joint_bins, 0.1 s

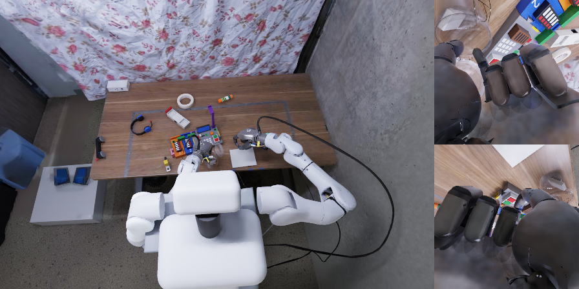R joints -77 -67 2 -126 -16 9 30, 404 -149 148, -9 32 -94, -97 -26 0, 0, tips -37 -152 228, -39 -159 232, -20 -140 138, -1 -142 133, 16 -149 128. L joints 71 22 37 -137 95 19 -53, 380 1 103, 1 -1 -100, 99 10 1, 15, tips -81 149 211, -80 175 215, -43 152 124, -25 150 119, -8 162 112. Camera -192 -21 1305, 47 -1 -88, -6 -100 -1

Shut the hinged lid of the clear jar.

139 135 116 126 122 122 132 0 128 128 128 128 128 128 128 128 128 128 128 128 128 128 128 128 129 125 126 125 128 126 48 128 128 128 128 128 128 128 128 128 128 128 128 128 128 128
